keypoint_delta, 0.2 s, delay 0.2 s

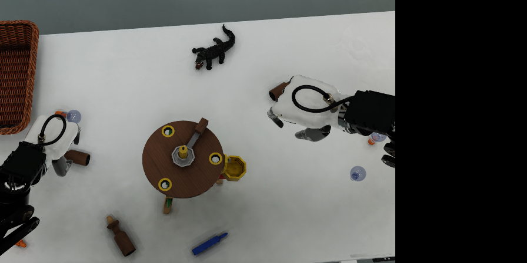R 166 749 305, -22 92 -32, -83 -1 56, 26, tips -66 118 167, -74 169 184, -68 118 134, -87 121 123, -107 124 112. L -260 883 309, 20 98 -2, 18 -2 98, 37, tips 29 112 189, 31 184 200, 38 127 148, 59 132 142, 80 136 135. Camera 931, 0 93 38, 100 0 0

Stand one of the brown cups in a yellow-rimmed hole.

R500500500504500498497500503t500501500i500499500 L498512500502501506500501494t500501500i500499500m500500500l500500500
